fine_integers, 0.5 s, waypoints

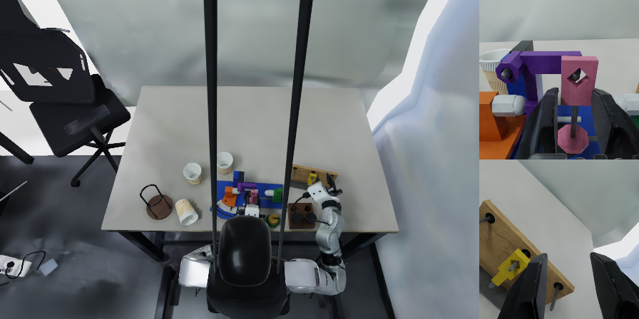R 331 -261 194, 98 2 -18, 14 -71 69, 31. L 298 -22 103, 100 -7 0, -7 -100 -1, 25. Camera -117 3 1061, 51 3 -86, 3 -100 -2
33068,-26056,19370,19390,8147,16375,3059,29793,-2202,10309,21926,-801,21879,2451

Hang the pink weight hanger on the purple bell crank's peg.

33066,-26085,19350,19394,8138,16365,3150,31159,-2112,10244,21954,-767,21910,1240
